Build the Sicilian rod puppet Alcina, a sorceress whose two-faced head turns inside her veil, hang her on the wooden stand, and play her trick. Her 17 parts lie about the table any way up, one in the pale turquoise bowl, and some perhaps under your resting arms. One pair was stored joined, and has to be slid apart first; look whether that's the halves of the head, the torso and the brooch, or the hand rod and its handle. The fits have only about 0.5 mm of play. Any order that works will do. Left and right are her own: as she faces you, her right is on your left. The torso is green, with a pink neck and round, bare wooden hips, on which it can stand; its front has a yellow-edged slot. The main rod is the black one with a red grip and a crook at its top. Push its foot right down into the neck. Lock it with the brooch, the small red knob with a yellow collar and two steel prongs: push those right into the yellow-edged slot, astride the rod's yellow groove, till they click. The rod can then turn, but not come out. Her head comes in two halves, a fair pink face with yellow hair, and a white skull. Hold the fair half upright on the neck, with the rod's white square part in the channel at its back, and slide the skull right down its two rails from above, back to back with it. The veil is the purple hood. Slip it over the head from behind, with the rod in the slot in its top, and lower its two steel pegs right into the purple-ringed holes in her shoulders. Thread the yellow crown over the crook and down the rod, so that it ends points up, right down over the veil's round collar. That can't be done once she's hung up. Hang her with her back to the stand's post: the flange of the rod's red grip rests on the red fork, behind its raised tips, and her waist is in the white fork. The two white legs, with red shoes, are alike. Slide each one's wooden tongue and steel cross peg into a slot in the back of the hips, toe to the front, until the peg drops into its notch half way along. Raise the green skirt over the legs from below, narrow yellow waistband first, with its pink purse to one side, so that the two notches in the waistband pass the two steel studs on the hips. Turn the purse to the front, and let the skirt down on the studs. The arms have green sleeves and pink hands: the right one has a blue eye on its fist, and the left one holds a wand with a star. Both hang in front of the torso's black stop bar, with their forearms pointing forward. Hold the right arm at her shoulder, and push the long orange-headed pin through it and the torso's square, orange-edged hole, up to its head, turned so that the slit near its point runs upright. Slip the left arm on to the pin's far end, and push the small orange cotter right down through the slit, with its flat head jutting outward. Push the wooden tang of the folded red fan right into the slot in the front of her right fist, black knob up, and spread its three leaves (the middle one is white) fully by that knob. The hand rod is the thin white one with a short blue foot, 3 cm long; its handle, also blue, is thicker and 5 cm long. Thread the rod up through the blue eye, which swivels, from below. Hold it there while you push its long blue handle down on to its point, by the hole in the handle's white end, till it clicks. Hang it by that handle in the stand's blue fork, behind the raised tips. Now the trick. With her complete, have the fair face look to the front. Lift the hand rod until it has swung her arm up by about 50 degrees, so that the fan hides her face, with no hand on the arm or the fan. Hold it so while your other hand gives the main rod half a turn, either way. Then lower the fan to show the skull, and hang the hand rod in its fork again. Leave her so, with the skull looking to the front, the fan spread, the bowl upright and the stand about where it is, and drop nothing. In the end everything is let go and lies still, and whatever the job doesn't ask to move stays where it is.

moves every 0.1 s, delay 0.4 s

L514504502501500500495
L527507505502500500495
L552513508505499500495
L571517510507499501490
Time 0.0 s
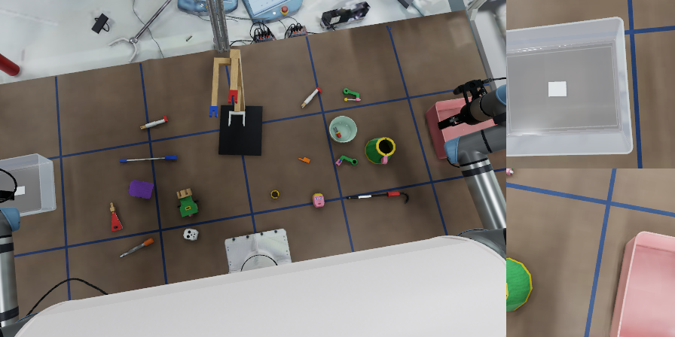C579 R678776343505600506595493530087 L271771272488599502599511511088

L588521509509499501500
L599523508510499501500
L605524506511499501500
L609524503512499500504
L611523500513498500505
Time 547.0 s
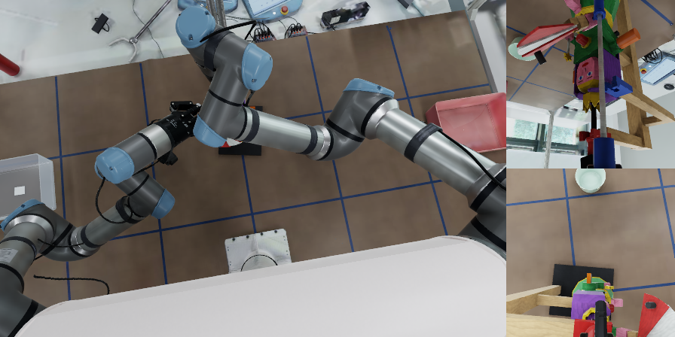C579 R480708344516599501502501400018 L465703331559550564427499568019

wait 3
R500500500500493500490
R500499500500487500490
R500500500500475500490
R500500501501465500490
R500500501501454500490
R499500501500445499490
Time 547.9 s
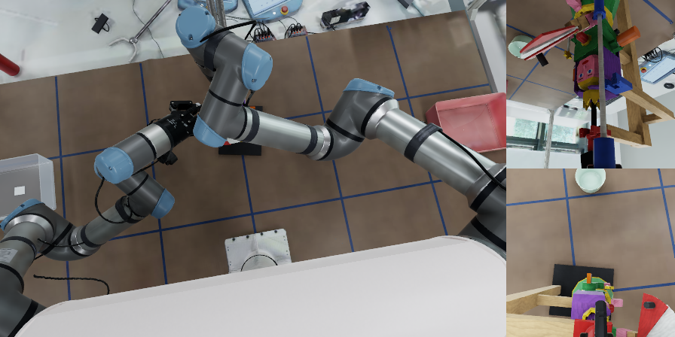C579 R480708344516599501503501400018 L465702331559550564427499568019

R499500501500440499490
R499500501500437499490
R499500501500435499490
R499500501500434499490
R499500501500434500490
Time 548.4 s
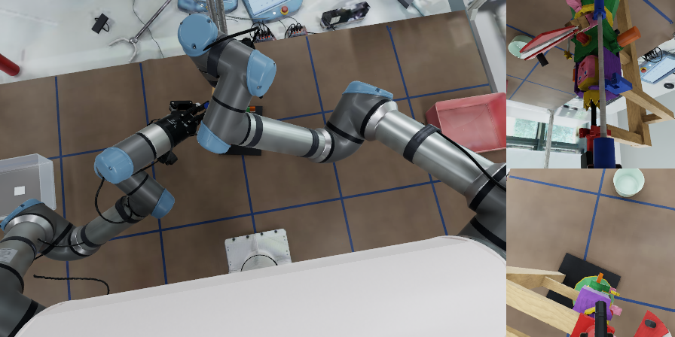C579 R480708344515599508540501408018 L465702331559550564427499568019

R499500500500434500490
R499500500500434500490
R499500500500434500490
R499500500501434500490
R499500501501434499490
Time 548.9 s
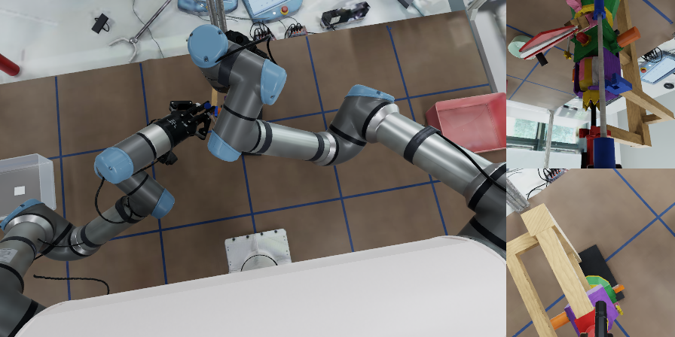C579 R480708344507599515589500454018 L465702331559550564427499568019

R500500501501434499490
R500500501501434499490
R500500500500434499490
R500499500500434500490
R501499500500434500490
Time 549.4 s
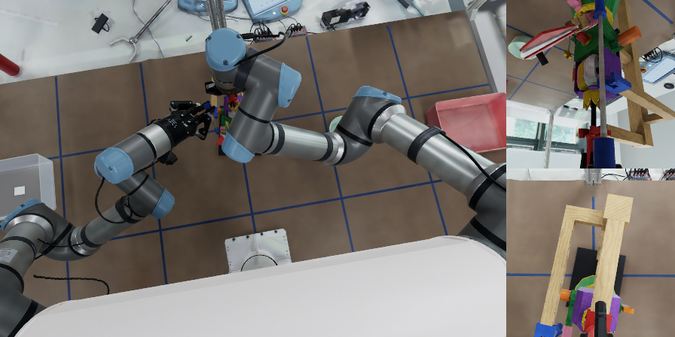C579 R479708344496599516598500522018 L465702331559550564427499568019

R501499500500434500490
R501500500500440500490
R501500500500445500490
R500500502500455500490
R501500502500463500490
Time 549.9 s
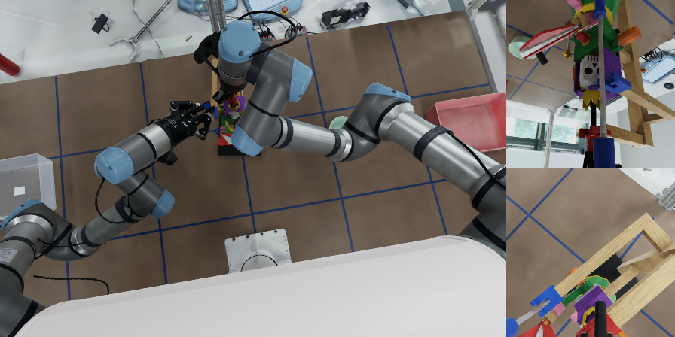C579 R479708344487599510561500579018 L465702331559550564427499568019

R501500502500472500490
R501500502500478500490
R501500502500486500490
R501500502500491500490
R501500502500496500490
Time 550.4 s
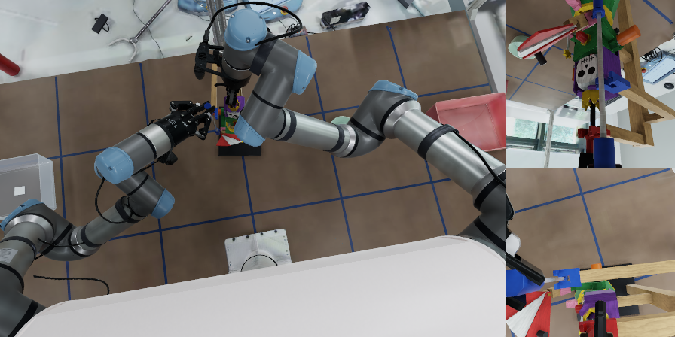C579 R479708343484599502511500599018 L465702331559550564427499568019

R501500502
R500500502
R500500502
R501500502
R501500502
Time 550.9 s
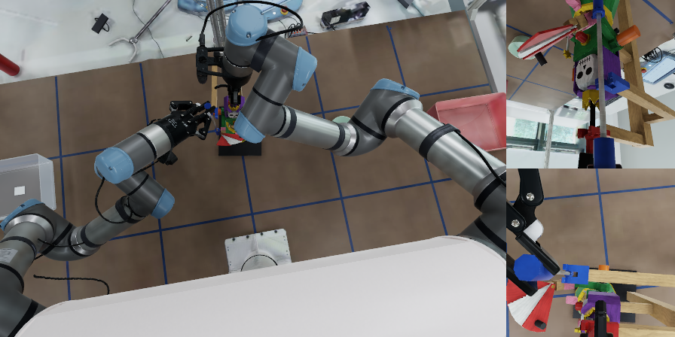C579 R479708343483599499496500600018 L465702331559550564427499568019

R501500502
R501500503
R501500503500500499514
R501500503500500499513
R501500503500500499513
R501500502501500499513
R500499502501500500510
R499499502
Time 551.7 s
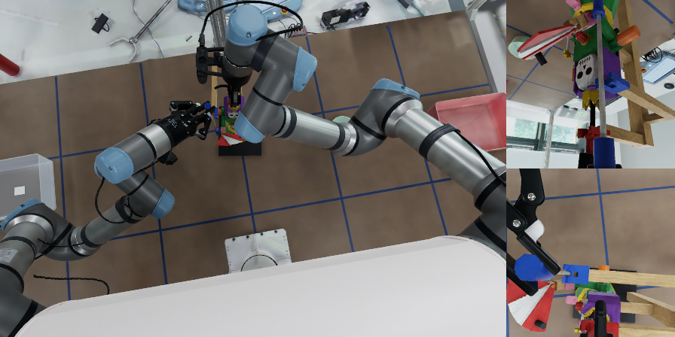C579 R479708343483599499495500600018 L465702331559550564427499568019

R499499501
hold
hold
hold
hold
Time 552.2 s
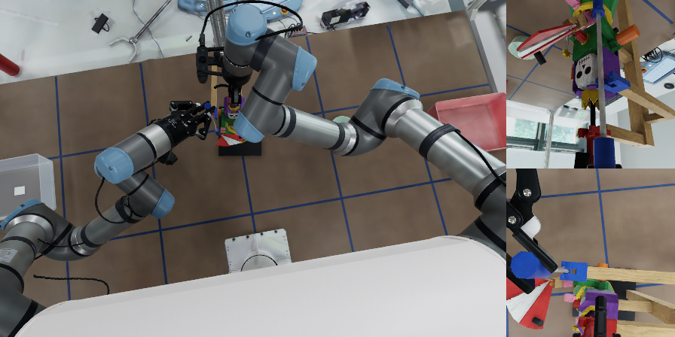C579 R480709343484599499495500600031 L465702331559550564427499568019

hold
R501492499
R502485499
R505472499
R507461500
R509450500
R510442501
R509454501
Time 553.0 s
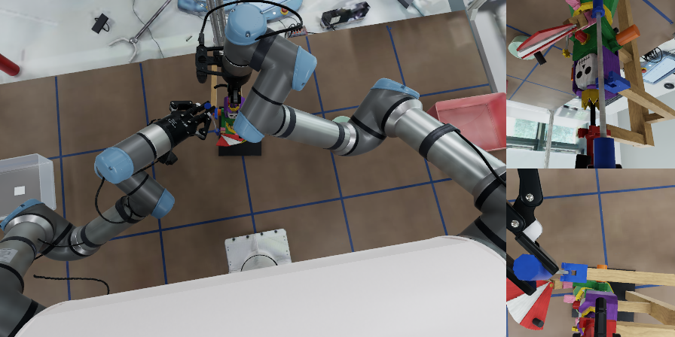C579 R479707343484599500495500600031 L465702331559550564427499568019

R507468501
R504481501
R502491501
R501496501
R501498501
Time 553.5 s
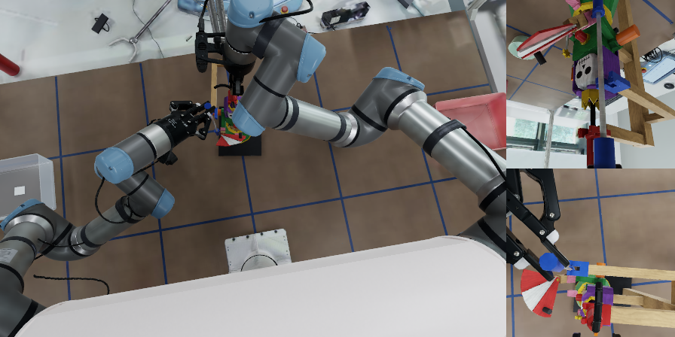C579 R482693343484599500495499600031 L465702331559550564427499568019

hold
hold
hold
hold
hold
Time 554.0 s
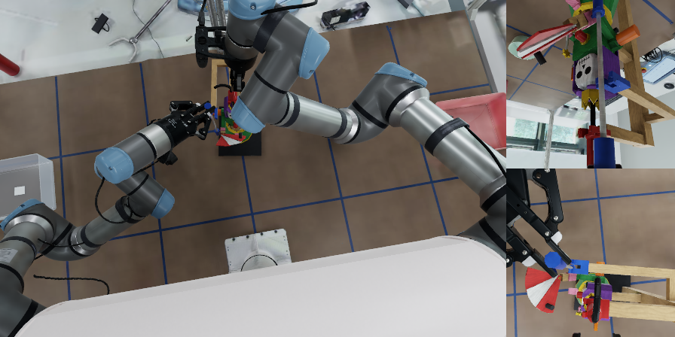C579 R482690343484599500495499600031 L465702331559550564427499568019

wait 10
L500505499
L500509499
L500514499
L500518499
L500520501
L500521502
L500521504
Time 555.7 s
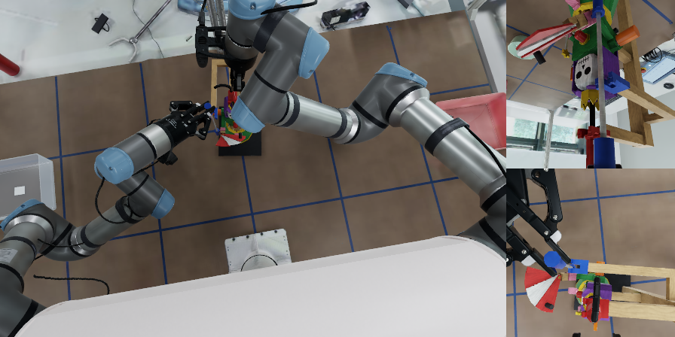C579 R482690344484599500495500600031 L465702331559550564427499568019

L500521506
L500520508
L500519509
L500517510
L500515510
